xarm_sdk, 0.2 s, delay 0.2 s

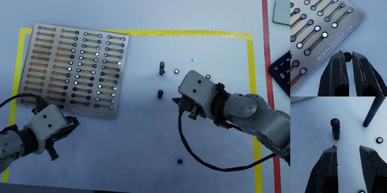R 281 -57 59, 31 66 -68, 90 -44 -1, 24. L 214 176 45, 40 -59 -70, -82 -57 1, 9. Camera 155 -1 689, 19 3 -98, 3 -100 -3
right.set_servo_cartesian([281.4, -56.5, 58.7, -178.8, -46.8, 62.7])
right.set_gripper_position(258)
left.set_servo_cartesian([214.1, 175.6, 44.8, 179.2, -45.3, -54.6])
left.set_gripper_position(94)

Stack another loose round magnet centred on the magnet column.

right.set_servo_cartesian([289.1, -70.2, 55.3, -179.2, -46.7, 62.9])
right.set_gripper_position(267)
left.set_servo_cartesian([224.6, 145.3, 53.0, 179.3, -46.2, -56.0])
left.set_gripper_position(0)
